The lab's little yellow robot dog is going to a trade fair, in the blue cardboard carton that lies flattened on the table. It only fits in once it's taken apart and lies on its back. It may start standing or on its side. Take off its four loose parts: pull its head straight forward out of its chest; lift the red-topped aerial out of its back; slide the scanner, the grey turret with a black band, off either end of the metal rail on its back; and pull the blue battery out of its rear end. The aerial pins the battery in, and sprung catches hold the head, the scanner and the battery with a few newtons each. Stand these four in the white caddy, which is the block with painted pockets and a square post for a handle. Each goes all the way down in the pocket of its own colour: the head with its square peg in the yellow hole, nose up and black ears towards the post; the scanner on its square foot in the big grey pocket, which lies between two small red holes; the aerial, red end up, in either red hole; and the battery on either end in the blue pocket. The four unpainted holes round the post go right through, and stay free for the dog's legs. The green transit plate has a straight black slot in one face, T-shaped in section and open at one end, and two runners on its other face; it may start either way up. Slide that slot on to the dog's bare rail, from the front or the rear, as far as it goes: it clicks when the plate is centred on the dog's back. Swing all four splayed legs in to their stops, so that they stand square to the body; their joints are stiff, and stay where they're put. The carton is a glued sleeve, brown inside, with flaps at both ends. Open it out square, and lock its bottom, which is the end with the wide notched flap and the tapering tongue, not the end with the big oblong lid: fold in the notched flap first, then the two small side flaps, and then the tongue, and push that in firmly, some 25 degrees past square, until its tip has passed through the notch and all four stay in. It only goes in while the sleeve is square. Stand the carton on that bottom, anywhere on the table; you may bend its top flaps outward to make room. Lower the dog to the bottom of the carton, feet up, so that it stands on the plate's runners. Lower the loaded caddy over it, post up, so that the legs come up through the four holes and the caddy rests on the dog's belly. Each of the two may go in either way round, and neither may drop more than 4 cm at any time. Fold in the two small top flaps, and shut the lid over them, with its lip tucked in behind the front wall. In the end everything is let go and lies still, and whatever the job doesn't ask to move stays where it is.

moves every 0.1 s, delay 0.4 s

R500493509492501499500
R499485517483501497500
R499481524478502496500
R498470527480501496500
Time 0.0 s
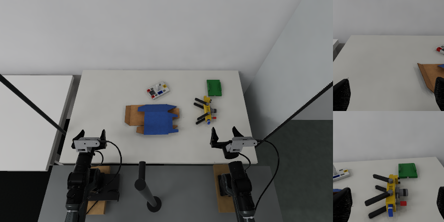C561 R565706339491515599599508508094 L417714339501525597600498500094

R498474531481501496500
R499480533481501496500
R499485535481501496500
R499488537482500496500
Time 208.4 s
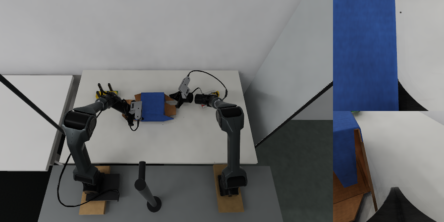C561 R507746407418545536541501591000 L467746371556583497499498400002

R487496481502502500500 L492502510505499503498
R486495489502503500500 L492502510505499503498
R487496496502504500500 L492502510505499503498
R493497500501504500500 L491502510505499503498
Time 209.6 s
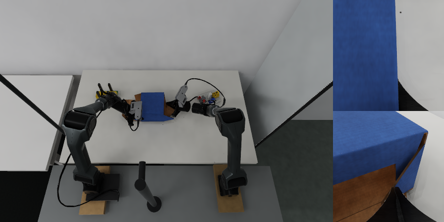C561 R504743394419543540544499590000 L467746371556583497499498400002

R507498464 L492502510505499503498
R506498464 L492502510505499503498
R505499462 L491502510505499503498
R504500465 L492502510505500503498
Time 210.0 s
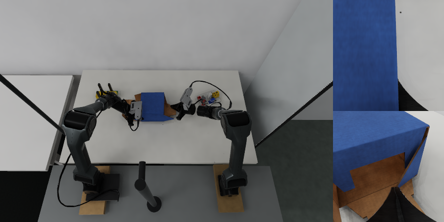C561 R509741386419545537543502590000 L467746371556583497499498400002

R501507467498501500500 L492502510505499503498
R500514470 L491502510505499503498
R498520485499501501500 L491502510505499503498
R497522501502502501500 L492502510505499503498
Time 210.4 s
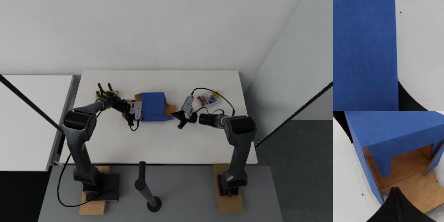C561 R510739373419546537542501591000 L467746371556583497499498400002

R498518506 L492502510505499503498
R500514503 L492502510505499503498
R497506514500500500500 L492502510505499503498
R493503527501498500500 L491502510505500503498
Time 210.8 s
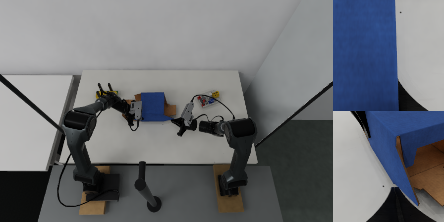C561 R509741365419544538543500591000 L467746371556583497499498400002

R487504529 L491502510505500503498
R484509522496497499500 L492502510505499503498
R485512514494499499500 L492502510505499503498
R486514512493501498500 L492502510505499503498
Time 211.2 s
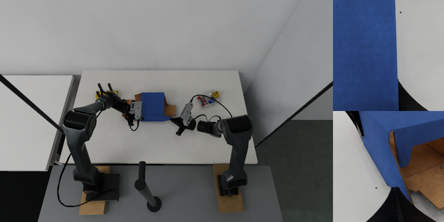C561 R507742369419542541544496590000 L467746371556583497499498400002

R492514506494502498500 L492502510505499502498
R498512503495502498500 L492502509505499502498
R514504508497503498500 L493502509505500503498
R527497513498504499500 L493502509505500503498
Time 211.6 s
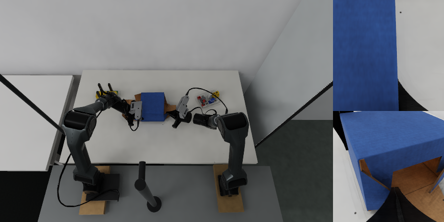C561 R502741378418541540542496591000 L467746371556583497499498400002

R529495514498504499500 L493502509505500503498
R531488517500504499500 L493502509505500503498
R532482518502503499500 L493502509505500503498
R526486515502502499500 L493502509505500503498
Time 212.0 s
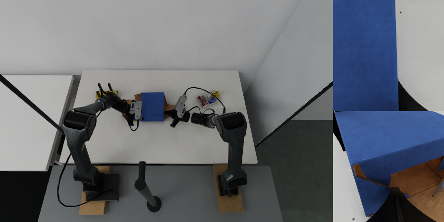C561 R501742379419542540543498590000 L467746371556583497499498400002

R532482517 L494484512507499502498
R538477518 L494465516509499502498
R538477513496499499500 L494460511507499502498
R534482505493497499500 L497456507504499500498
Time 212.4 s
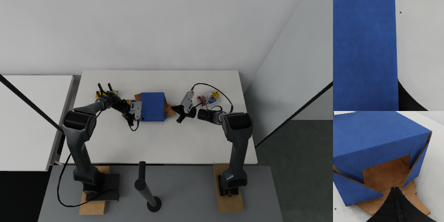C561 R510738385420541544546496589000 L467746371556583497499498400002

R521492500493498499500 L500465505503500499498
R512498500494500499500 L500474507503500498498
R507501502496502500500 L501480510505499498498
R507502505498503500500 L501481511506499498498
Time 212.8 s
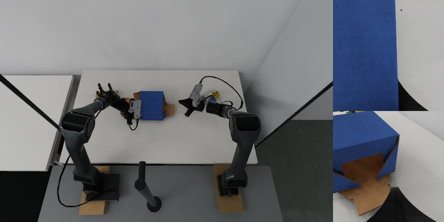C561 R520730390420542543545494589000 L465742371553585498498499400002

R507502506498504500500 L501481511506499498498
R507502506498504500500 L501481511506499498498
R506502506498504500500 L501485509505499498498
R505502505499503500500 L501490506503499499498
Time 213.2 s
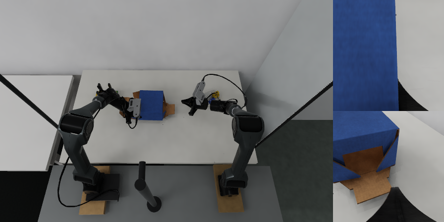C561 R523729388418544537541498591000 L465739370552585496498497400002

R504502504 L501495503
R502502503 L501498502
R501502502
hold
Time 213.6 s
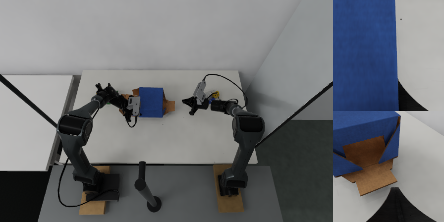C561 R524728389419544538542499591000 L465736372553585500498501400002

hold
hold
hold
hold
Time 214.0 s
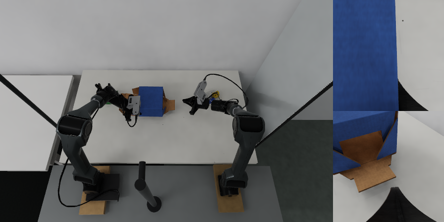C561 R524729389419544539543499590000 L465735373553585501498502400002

R495516498499499500500
R491530497498499500500
R487541496497499500500
R488536495497498499500
R485530496502498499500
R481525497506497500500
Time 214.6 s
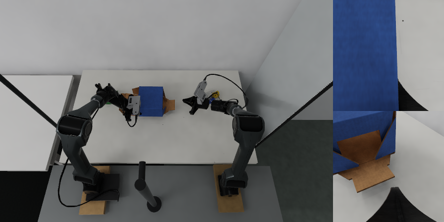C561 R524730390419544540544500590000 L465735373553584501499502400002

R474516495506497500500
R470507492504497500500
R473500493501498501500
R477497496501500501500
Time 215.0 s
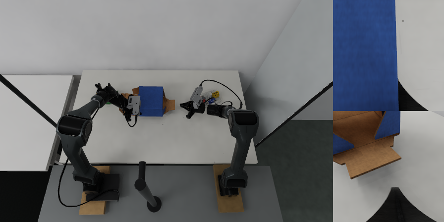C561 R521742390420545539544501590000 L465735373554584501499502400002

R486497497
R491498496
R490498491500497500500 L499512498499500500498
R487499487500496500500 L499523496497500500498
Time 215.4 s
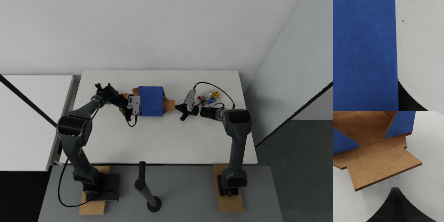C561 R513746390420544541545497589000 L465735373554584501499502400002

R485499485499495501500 L499530496
R485498486500496501500 L498534496
R485494489501496501500 L499529499500501501498
R483491490502495501500 L499524501502501501498
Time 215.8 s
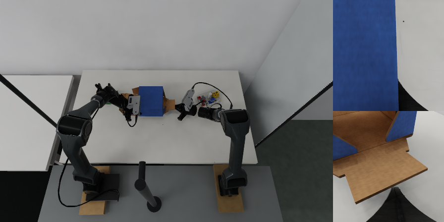C561 R511746390421544543547498588000 L465735373554584501499502400002

R480486492502495501500 L499516500
R477482494502495502500 L499511498
R475480497502496502500 L499508496
R474479499502496502500 L499507495
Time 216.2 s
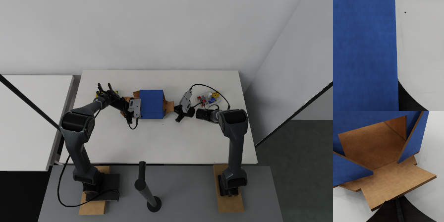C561 R508748388421545542546499589000 L465743373554584501499501400002

R473480499502496503500 L499508493497501501498
R471480499503496503500 L501507492497502500498
R471481497503496504500 L501507492497502500498
R473483497503496504500 L502505492498503500498
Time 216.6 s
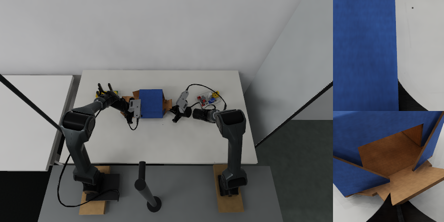C561 R504748388422547541546500589000 L465745375554584504501504400002

R477482496503496504500 L503503493499503500498
R478483496503495504500 L503501493499503500498
R479485496503495504500 L503501494499503500498
R479487496503495504500 L503501494499503500498
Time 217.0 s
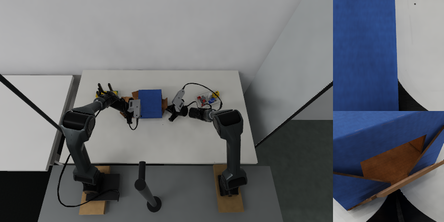C561 R499748389423549541547500588000 L464746375554584504502503400002

R481487495503496504500 L503501494499503500498
R480488495503496503500 L503501494499503500498
R478489495504496503500 L503501494499503500498
R479488493504495503500 L503501495499503500498
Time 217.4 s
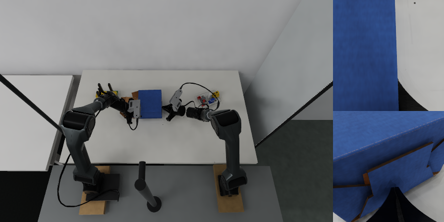C561 R496747389422548541547500588000 L464746375553584504502503400002

R479487492505493503500 L503501494499503500498
R480486490505492503500 L503501494499503500498
R480486489505492503500 L503501494499503500498
R480486489505492503500 L503501494499503500498
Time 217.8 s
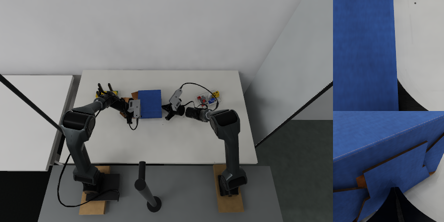C561 R496748391424548544550502586000 L464746375553584504503503400002

R480486488505492503500 L503501494499503500498
R481486489504492503500 L503501495499503500498
R481486489504492503500 L502501495499503500498
R481486489504492503500 L503501495499503500498
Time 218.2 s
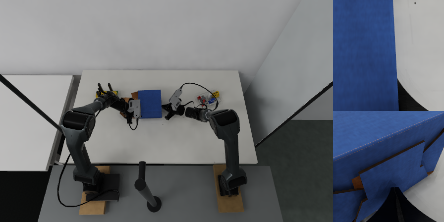C561 R496748392424548544551502586000 L464746375553584504503503400002

R481486488504492502500 L503501494499503500498
R481486488504492503500 L503501494499503500498
R481487488504492503500 L503501495499503500498
R481486488504493503500 L503501495499503500498
R500500500500500500500 L500500500500500500498
hold
R498498499
R497497498
R497497497
R510490496501500500500
R524484495501501500500
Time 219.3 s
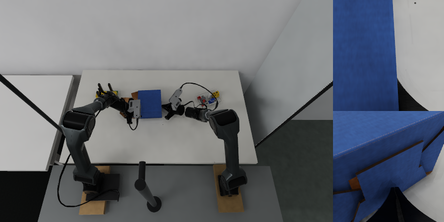C561 R496749392424548545552502586000 L464746375553584504502503400002

R527482493502502500500
R533476496503500501500 L497500503
R535472496504498502500 L494500506500496500498
R529475495504497502500 L494500506500496500498
